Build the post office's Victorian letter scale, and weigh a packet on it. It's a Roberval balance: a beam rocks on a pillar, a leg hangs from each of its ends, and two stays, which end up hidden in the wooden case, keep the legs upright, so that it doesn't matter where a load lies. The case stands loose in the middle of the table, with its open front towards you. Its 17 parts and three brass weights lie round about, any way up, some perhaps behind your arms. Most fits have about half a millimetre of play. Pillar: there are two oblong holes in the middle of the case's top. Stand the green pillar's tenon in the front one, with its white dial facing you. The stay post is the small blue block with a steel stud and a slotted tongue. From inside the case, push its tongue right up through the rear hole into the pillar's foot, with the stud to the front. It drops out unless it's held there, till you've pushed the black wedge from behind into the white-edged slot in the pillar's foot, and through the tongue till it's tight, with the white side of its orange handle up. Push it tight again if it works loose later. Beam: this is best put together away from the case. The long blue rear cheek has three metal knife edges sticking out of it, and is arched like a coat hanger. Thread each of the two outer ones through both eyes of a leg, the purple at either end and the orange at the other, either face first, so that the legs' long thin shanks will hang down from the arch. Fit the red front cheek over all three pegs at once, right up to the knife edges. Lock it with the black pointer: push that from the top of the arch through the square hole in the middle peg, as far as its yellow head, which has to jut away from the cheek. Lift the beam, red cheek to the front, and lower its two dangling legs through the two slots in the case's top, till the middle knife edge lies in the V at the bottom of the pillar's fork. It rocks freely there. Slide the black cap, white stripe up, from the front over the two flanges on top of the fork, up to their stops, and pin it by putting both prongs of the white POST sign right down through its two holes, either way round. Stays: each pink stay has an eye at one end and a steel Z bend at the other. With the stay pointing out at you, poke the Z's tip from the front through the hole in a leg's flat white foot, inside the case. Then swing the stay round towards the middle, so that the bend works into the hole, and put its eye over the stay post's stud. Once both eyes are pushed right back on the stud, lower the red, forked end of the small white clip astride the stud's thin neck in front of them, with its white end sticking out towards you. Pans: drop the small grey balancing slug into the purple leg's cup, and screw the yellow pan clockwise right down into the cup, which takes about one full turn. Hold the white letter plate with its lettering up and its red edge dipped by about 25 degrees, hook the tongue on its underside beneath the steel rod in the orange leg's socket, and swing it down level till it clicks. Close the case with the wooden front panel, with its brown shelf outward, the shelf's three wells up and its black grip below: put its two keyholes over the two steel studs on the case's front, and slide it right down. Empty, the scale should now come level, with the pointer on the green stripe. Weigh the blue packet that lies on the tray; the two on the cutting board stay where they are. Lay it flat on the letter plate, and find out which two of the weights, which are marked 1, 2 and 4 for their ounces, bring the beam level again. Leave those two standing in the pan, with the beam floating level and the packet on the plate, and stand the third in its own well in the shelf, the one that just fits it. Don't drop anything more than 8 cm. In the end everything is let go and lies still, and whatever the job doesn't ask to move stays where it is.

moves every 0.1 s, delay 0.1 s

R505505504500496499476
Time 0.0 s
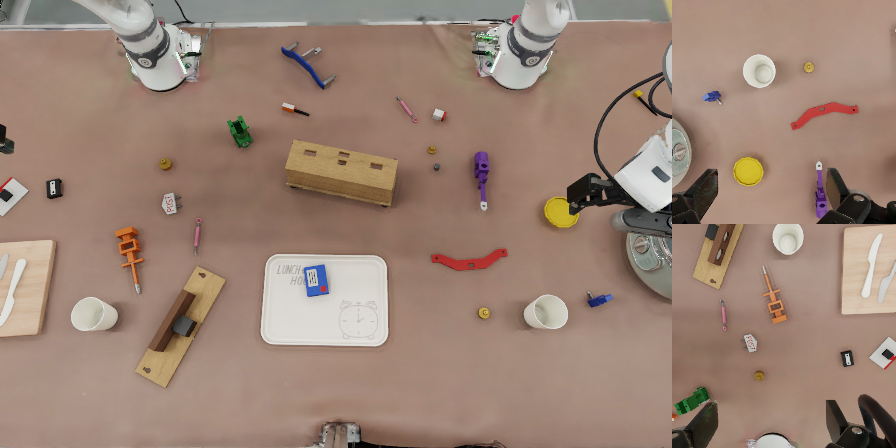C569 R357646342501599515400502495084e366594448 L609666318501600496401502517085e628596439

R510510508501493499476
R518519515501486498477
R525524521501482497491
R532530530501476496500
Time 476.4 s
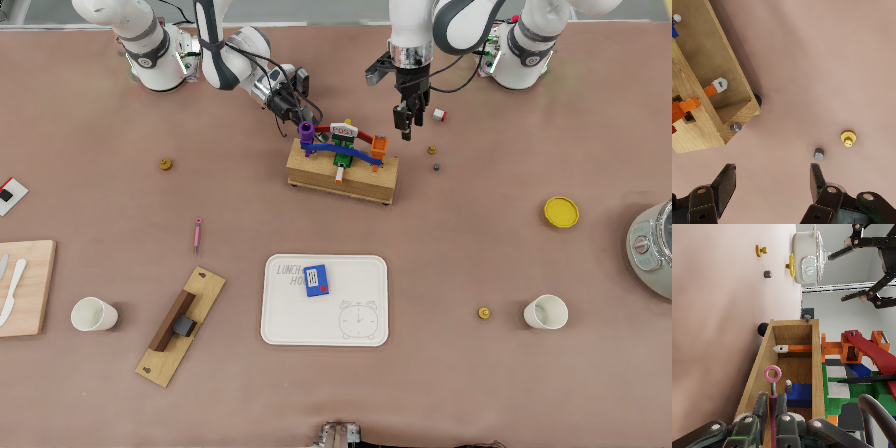C569 R491741400573516434512401489008e424613465 L547725394512591460552529580060e622591462

L540521493515480508500
L539522494515480508500
L538522494515481508500
L536521495514482507500
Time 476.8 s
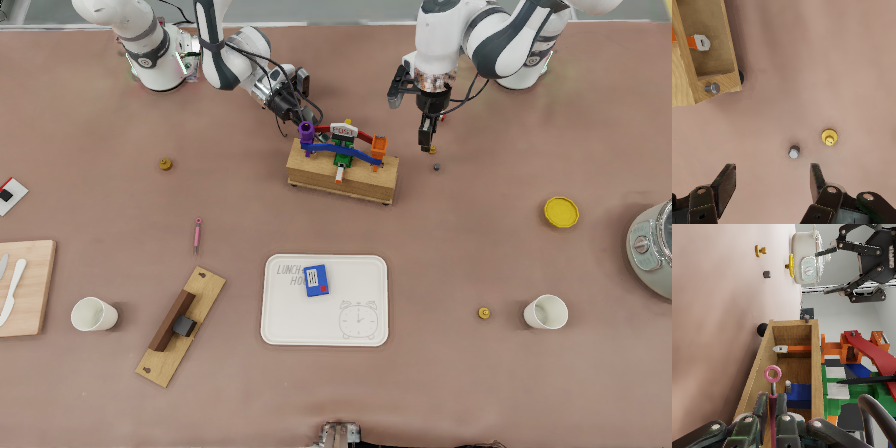C569 R491741400573516434512401489008e424613465 L559731391508597479528518594060e624591460

L528517497510487504500
L523516498509489503500
L518516500508490503500
L516516500508491503500
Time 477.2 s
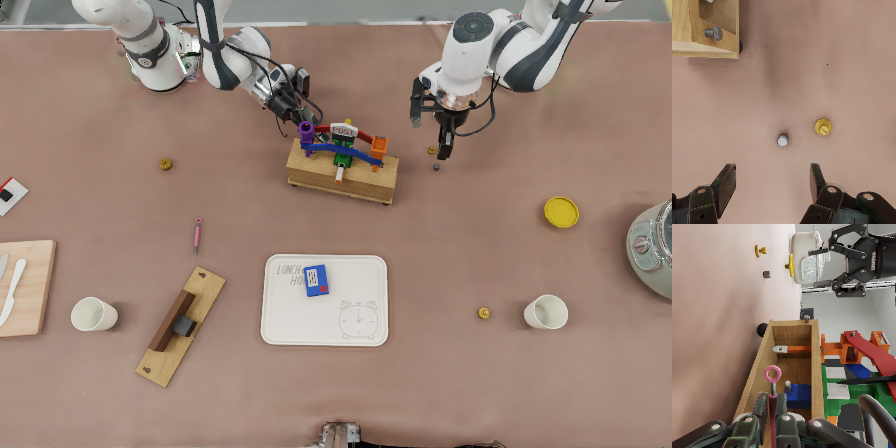C569 R491741400573516434512401489008e424613465 L565734390504599488514511598060e625591459

L514514500506494501500
L513514500506495500500
L511514500505496500500
L511515500506496500500
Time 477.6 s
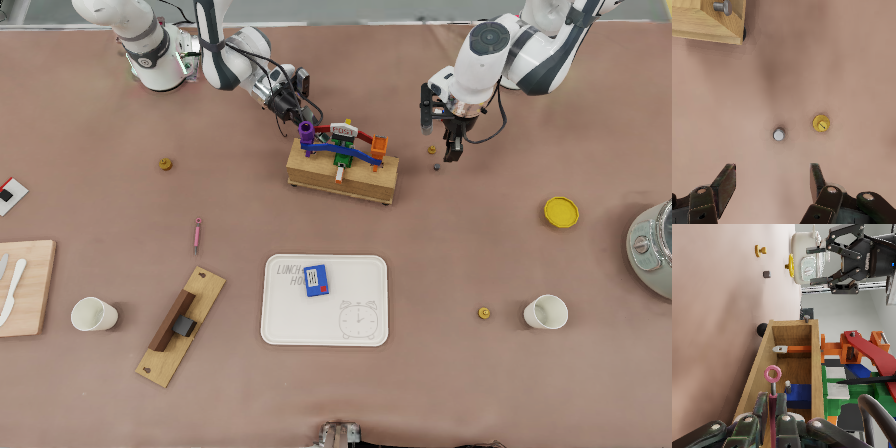C569 R491741400573516434512401489008e424613465 L569736389501600493507507600060e626591458

L511516499505496500500
L511516499506496500500
L511517499506496499500
L509515499505497499500
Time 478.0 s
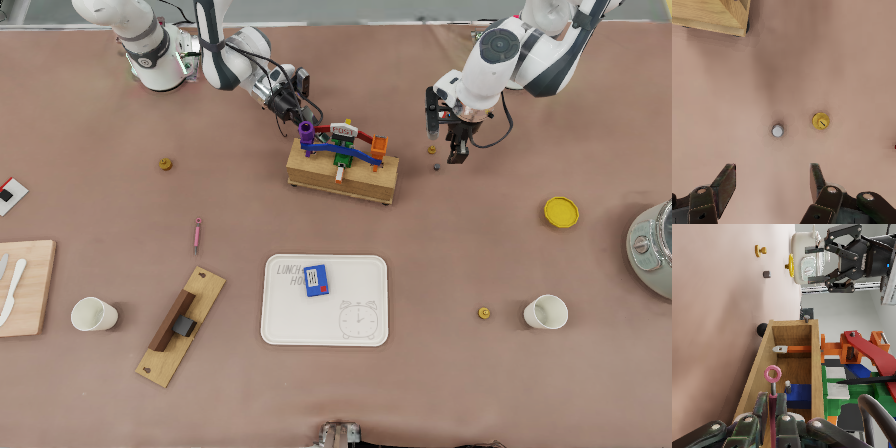C569 R491741400573516434512401489008e424613465 L571737389499600497502503600060e626591457

L507514500503499498500
L504512500503500498500
L503511501503500498500
L503511501503500498500
